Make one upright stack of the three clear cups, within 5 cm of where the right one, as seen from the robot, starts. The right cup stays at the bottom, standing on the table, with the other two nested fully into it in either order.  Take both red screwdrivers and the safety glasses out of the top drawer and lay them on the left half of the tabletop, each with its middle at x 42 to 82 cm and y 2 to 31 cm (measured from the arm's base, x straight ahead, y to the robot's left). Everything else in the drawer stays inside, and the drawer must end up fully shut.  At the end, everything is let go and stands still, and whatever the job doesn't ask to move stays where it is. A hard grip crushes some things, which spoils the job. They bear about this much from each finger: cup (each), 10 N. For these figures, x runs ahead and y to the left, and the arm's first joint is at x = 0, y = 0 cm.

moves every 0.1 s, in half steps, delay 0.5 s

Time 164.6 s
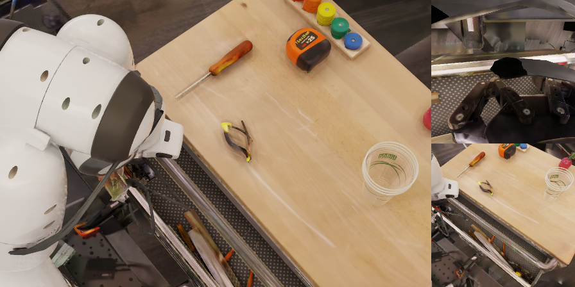C565 R453833394480598507441482579056e454669346

R493524509484498525500
R492526512489500520500
R492526515494500513500
R492524515497500507500e519522529
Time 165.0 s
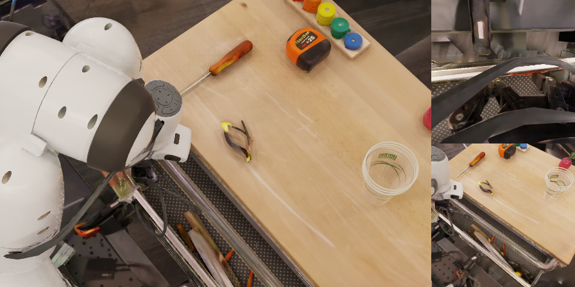C565 R452833391471596502442481579056e455669344

R494520515e513518526
R495518517
R497516517
R498514514
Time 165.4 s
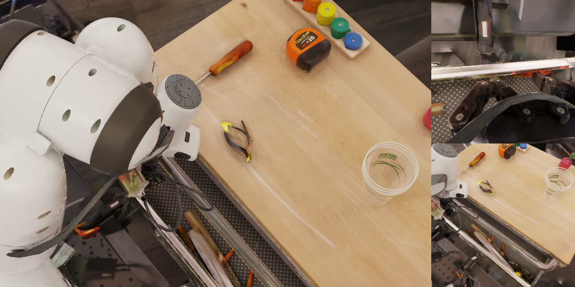C565 R452833391462592495443481580056e457670345

R500512510
R501508508
R501504504
hold
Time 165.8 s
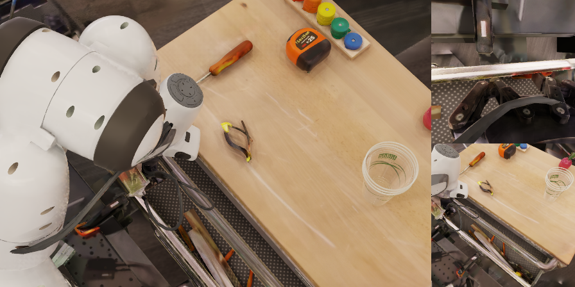C565 R451835391462592494443481580056e458671347

hold
hold
hold
hold
